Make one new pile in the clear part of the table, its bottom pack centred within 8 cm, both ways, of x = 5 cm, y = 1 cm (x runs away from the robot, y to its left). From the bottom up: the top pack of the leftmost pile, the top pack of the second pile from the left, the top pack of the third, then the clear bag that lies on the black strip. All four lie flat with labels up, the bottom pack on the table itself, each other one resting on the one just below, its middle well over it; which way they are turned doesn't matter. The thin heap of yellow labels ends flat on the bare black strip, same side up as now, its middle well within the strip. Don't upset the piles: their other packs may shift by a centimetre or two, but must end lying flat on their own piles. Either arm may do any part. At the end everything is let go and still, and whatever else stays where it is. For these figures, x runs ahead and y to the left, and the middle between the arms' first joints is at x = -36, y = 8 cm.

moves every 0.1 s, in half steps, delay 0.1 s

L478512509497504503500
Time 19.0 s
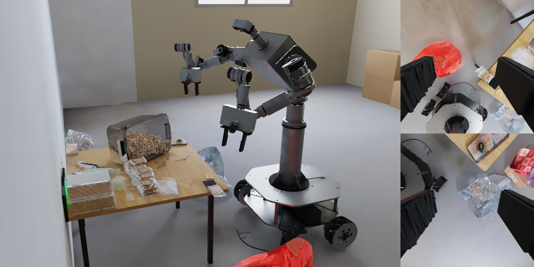C520 R486648836508600501414506551072e493620884 L534650608482598490415490551072e552638648

L459526515491508507500
L433542533488514510500
L410554542485518514500
L405560547482522515500
L401564550482522515500
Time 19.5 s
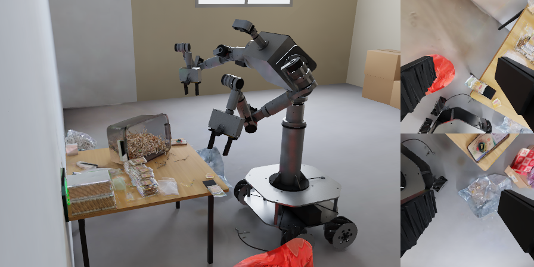C520 R486648836508600501414506551072e493620884 L515658616469594482423487563072e562643662

L403566550482522515495
L404566548482522515495e570542489
L405566545482520515500e560540464
L404564542479522516500
L404564542480522514500
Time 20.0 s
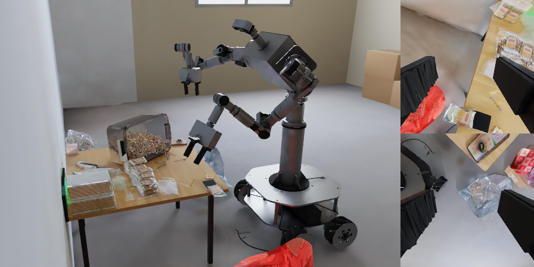C520 R486648836508600501414506551072e493620884 L486674629449583475441488580068e578652666

L404564542480520514500e512514460
L402562541479520516495e501510449
L402562537478522515495
L411556534482520515500
L423554530485516512500
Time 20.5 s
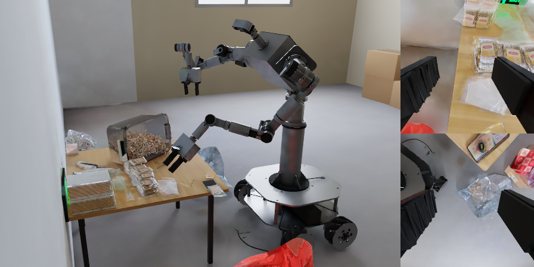C520 R486648836508600501414506551072e493620884 L458691644432569474461496592064e579654659

L434544523492508506500
L447544517e447474487
L468526507e465482485
L486508497
L494506498
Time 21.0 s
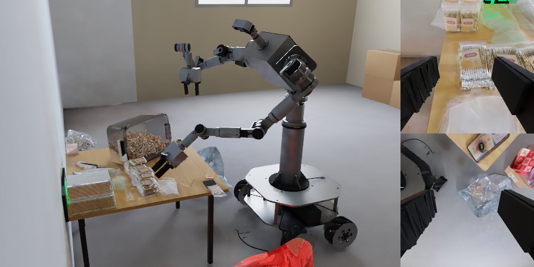C520 R486648836508600501414506551072e493620884 L444700649428565474467500594064e569649657

L499504497
L501502496
L502502494
L500502494
L499502496
hold
L490510499502498501500
L478518501502496501500
L474520501500496500500
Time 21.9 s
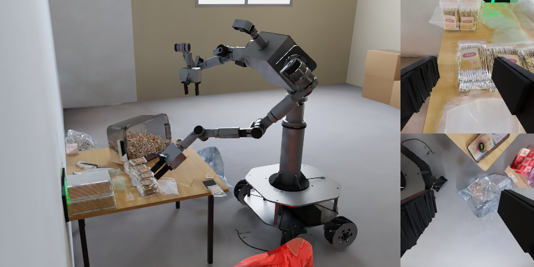C520 R486648836508600501414506551072e493620884 L443702650428565474466500594064e568648657

L470520502498496499500
L476520502
L482518502
L489516500
L496518499
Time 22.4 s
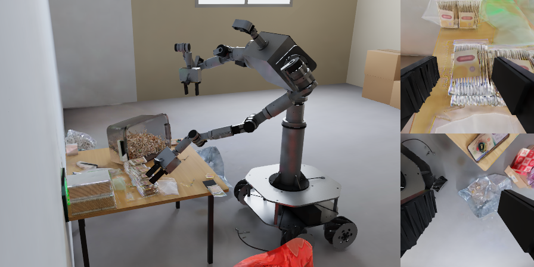C520 R486648836508600501414506551072e493620884 L437708649429565472463500593064e558641658

L498512499500500500495
L501510498500500500495
L501504498500500500494
L501502498500500500494
L500502500500500500494
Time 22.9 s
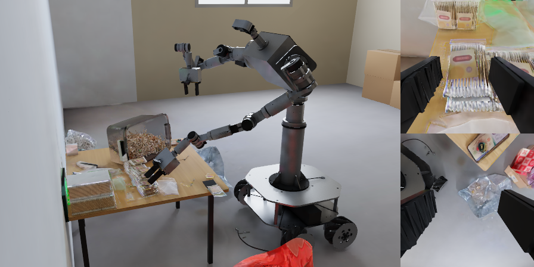C520 R486648836508600501414506551072e493620884 L435709650428564472463499593056e556639658

L500502500500500500494
L500500500500500500494
L502500501500500500494
L502502501500500500494
L500500500500500500494
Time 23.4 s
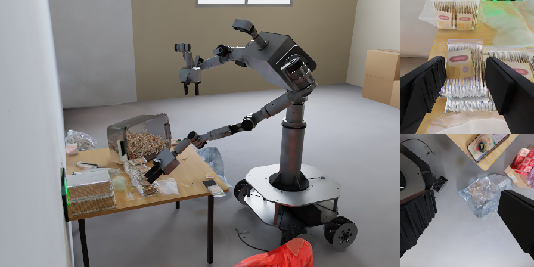C520 R486648836508600501414506551072e493620884 L435708650428564472463499593046e556639658

hold
hold
hold
hold
L501500498500500500523
L501500498500500500523
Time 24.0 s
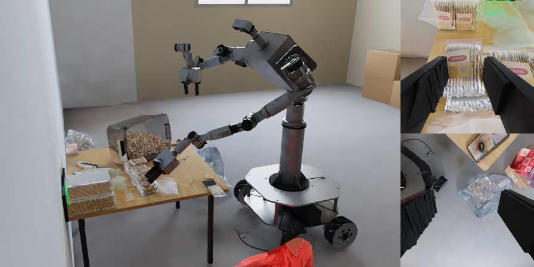C520 R486648836508600501414506551072e493620884 L435708650428564472463500593050e556639658

L501502498
L501502498
L504504499
L506508500
L504508499
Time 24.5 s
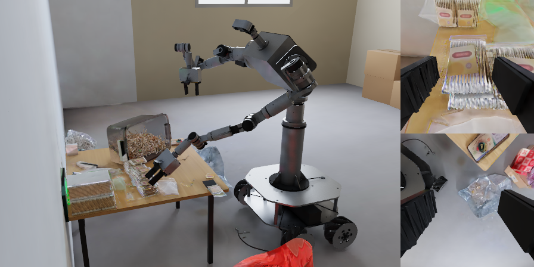C520 R486648836508600501414506551072e493620884 L436710649429564472463500593064e557640658

L503504499
hold
hold
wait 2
L496494499
L492486499
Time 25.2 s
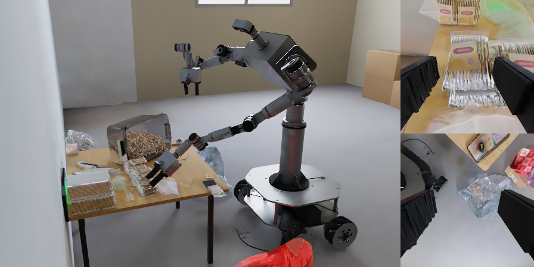C520 R486648836508600501414506551072e493620884 L437711649429564472463500593064e557640658

L493490502
L497496501
hold
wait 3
L500502500500500500495
L500502500500500500495
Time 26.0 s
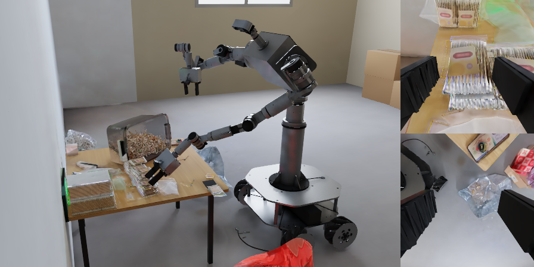C520 R486648836508600501414506551072e493620884 L436710649429564472463500593064e557640658

L500500500500500500494
L500500500500500500494
L500500500500500500494
L500500500500500500494
L500500500500500500494
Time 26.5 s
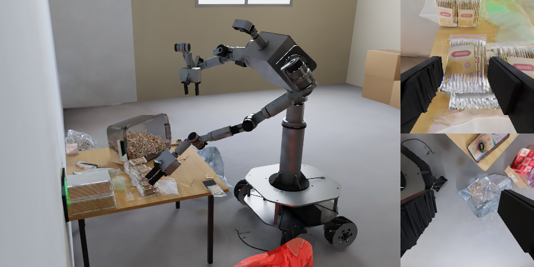C520 R486648836508600501414506551072e493620884 L436710649429564472463500593053e557640658

L500500500500500500494
L500500500500500500495
L505490498500500500507
L511482493
L522468504500502500500
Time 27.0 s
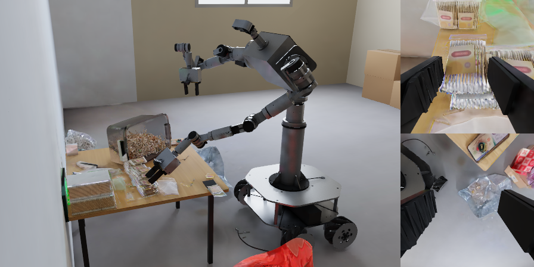C520 R486648836508600501414506551072e493620884 L436707649428564472463500593052e559642658

L530452517
L548484556502514501500
L559514589500526500500
L567524598500528500500
L569524603500528500500e570532500
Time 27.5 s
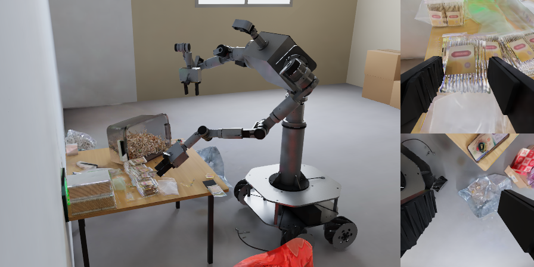C520 R486648836508600501414506551072e493620884 L448703662425564481476500597052e573651660

L569522599501528498500e560526492
L570528602501530498500
L567524598500528500500
L569526599500528500500
L567524598500528500500
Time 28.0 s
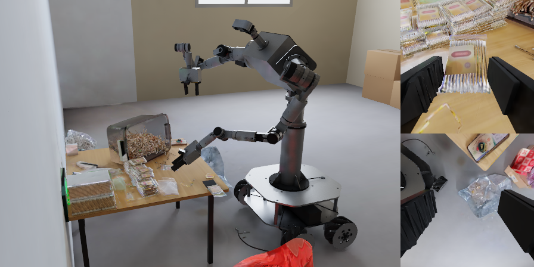C520 R486648836508600501414506551072e493620884 L465709689423564502503500600052e589657660

L569526597499528497500e533508486
L555528579501524498500e516506478
L543534564500522500500
L528546535500512500500
L514554515
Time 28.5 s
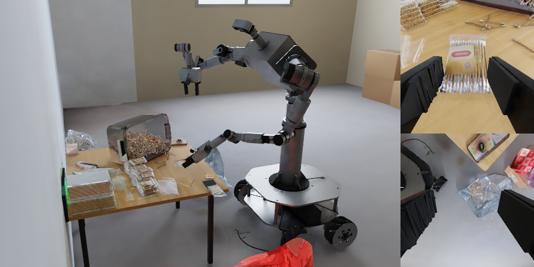C520 R486648836508600501414506551072e493620884 L479717711425564520525500597052e596659659

L506536506
L502518501e486498486
L500508500500500500516e483498481
L499502497497500501516
hold
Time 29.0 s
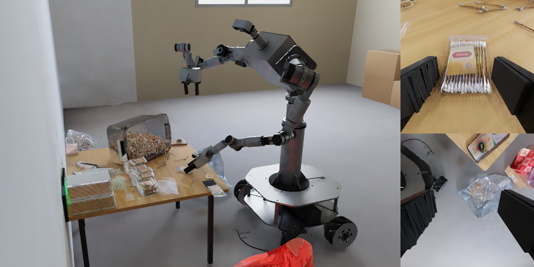C520 R486648836508600501414506551072e493620884 L481724712426564520526500597065e595659658

hold
hold
hold
L501480498
L501460496
L491440484500496500500
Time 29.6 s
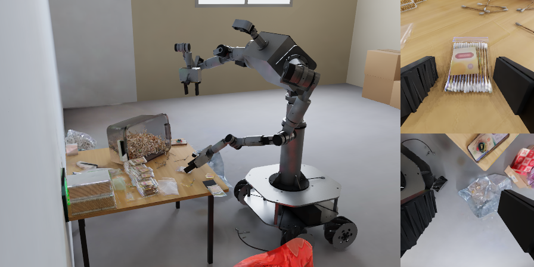C520 R486648836508600501414506551072e493620884 L481721712426564519525500597068e595659658

L479428469500492500500
L453442441501480503500e473496482
L433466414501470504500e458492487
L424468409501470504500
L425470407501468503500
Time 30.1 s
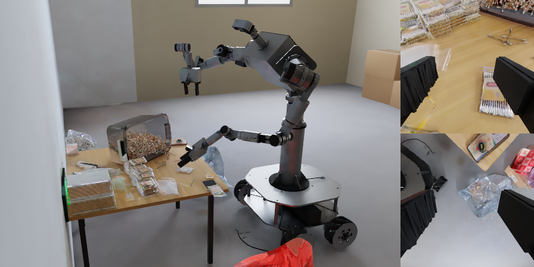C520 R486648836508600501414506551072e493620884 L470708697423563507509500600068e589657655

L424468409501468504495
L424470405499468504495
L428476417499470504495
L429480426501470504500
L438502452499484502500
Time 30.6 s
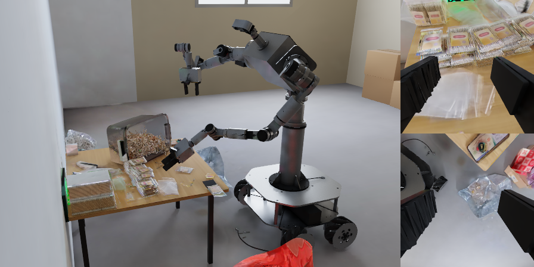C520 R486648836508600501414506551072e493620884 L452702674422561485481500598061e576652656

L445518476
L466512488
L485506495
L493502502
hold
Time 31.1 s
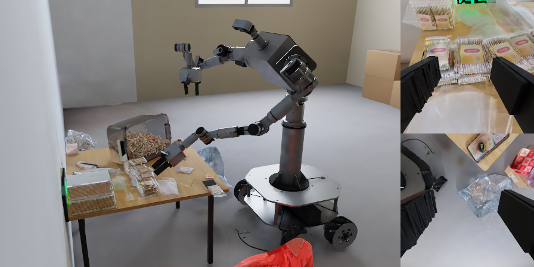C520 R486648836508600501414506551072e493620884 L441704667423561479473500596060e565645657

hold
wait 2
L492508504500496500500
L485516507
L486514510
L488512509
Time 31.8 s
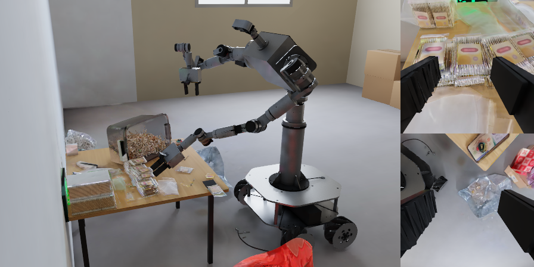C520 R486648836508600501414506551072e493620884 L440706667424561477472500596060e562643660

L491506507
L494502506
L491506501
L488510498
L492506497
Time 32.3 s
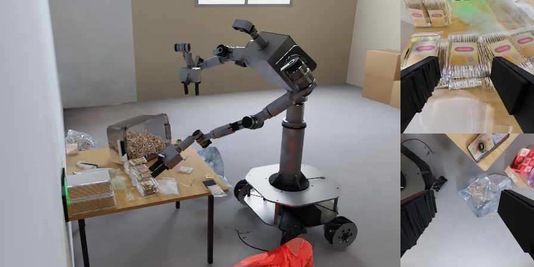C520 R486648836508600501414506551072e493620884 L437709669424561477472500596060e558639663

L497504497
L498504499
L501506498
hold
hold
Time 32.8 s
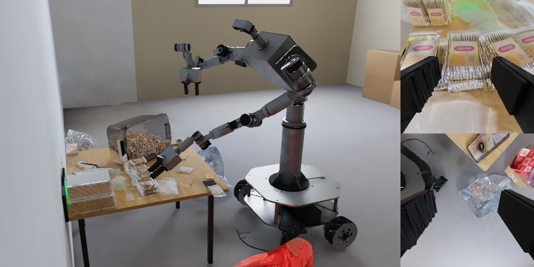C520 R486648836508600501414506551072e493620884 L436710668424560477472500596060e556636664

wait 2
L500500500500498500495
L500500500500498500495
L499500502500500500494
L500500500500500500494
L500500500500500500494
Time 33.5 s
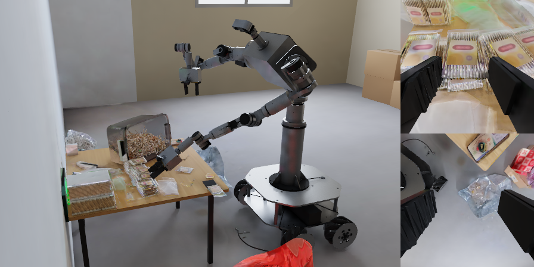C520 R486648836508600501414506551072e493620884 L436711669424560477471500596053e556636665

L500500500500500500494
L500500500500500500495
L500500500500500500507
L506490496
L511482493
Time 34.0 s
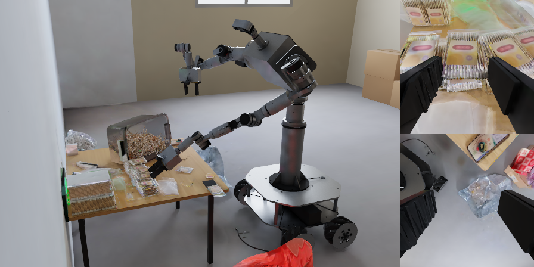C520 R486648836508600501414506551072e493620884 L436709669423560477472501596052e557637664

L520462505
L536456511502504501500
L560482547504516501500
L578514573502526501500
L590528581501530498500
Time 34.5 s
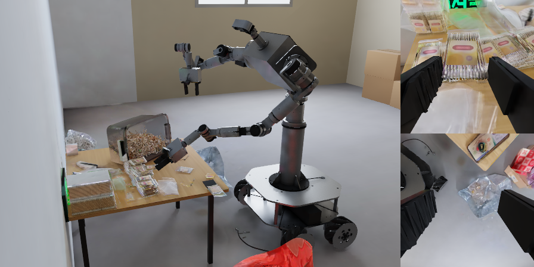C520 R486648836508600501414506551072e493620884 L445702675421559484480500598052e570648658

L592528580499530497500
L590526581501530498500
L589526583501532498500e563524474
L588524580500532500500e556518473
L588522580500530500500
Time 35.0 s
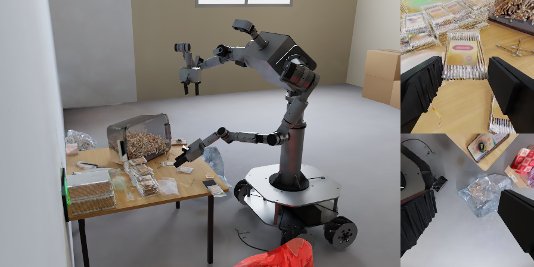C520 R486648836508600501414506551072e493620884 L469708698420560508509500600052e589657654

L574532567498526499500
L558534553500522500500
L536544530500512500500
L517552512
L507536505
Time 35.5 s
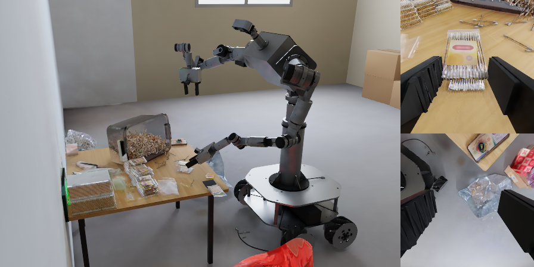C520 R486648836508600501414506551072e493620884 L484717712423559523528500596052e598660651

L503518499
L501508498500500500520
L500502500500500500520
Le491498490
Le491498490
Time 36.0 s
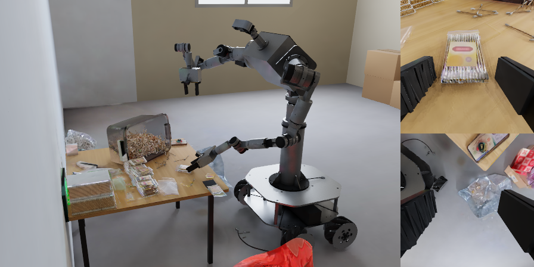C520 R486648836508600501414506551072e493620884 L485722713423560523529500596072e598660653

hold
hold
hold
hold
L501478496
L502454494
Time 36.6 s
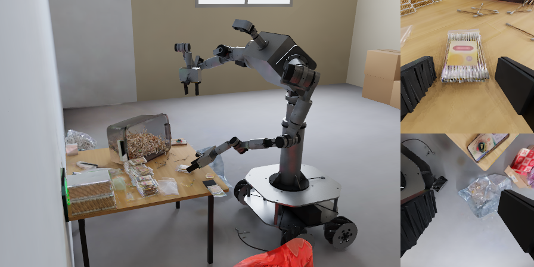C520 R486648836508600501414506551072e493620884 L485721712423560522528500596072e597659651

L481438481500498500500
L460430464500496500500
L427446442502492501500
L404468423501490503500
L399476415499488502500
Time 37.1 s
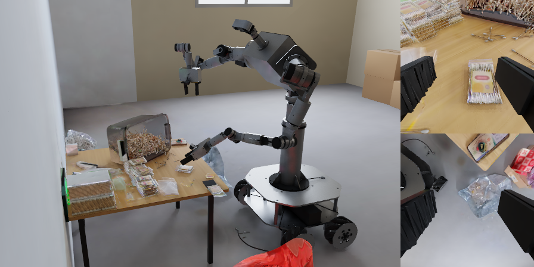C520 R486648836508600501414506551072e493620884 L477707705423560521526499597072e592659646

L399474419499488502500
L399472419499488502500
L396472416499488502500
L401478422499490502500
L407482428499490502500
